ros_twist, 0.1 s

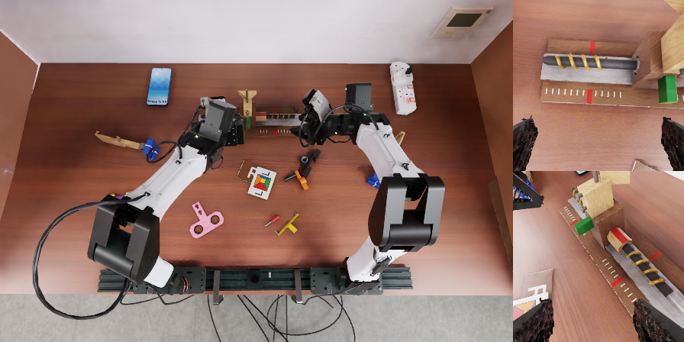R 429 -116 154, 30 76 -57, 85 -49 -20, 51. L 425 111 137, 63 0 -78, 5 -100 4, 87. Camera 38 5 903, 31 0 -95, 0 -100 0

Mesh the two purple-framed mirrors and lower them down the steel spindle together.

right_twist: {linear: {x: -0.057, y: -0.098, z: 0.043}, angular: {x: -0.09, y: -0.06, z: -0.28}}
right_gripper: {position: 0.051}
left_twist: {linear: {x: -0.043, y: 0.124, z: 0.003}, angular: {x: -0.06, y: 0.09, z: 0.05}}
left_gripper: {position: 0.088}
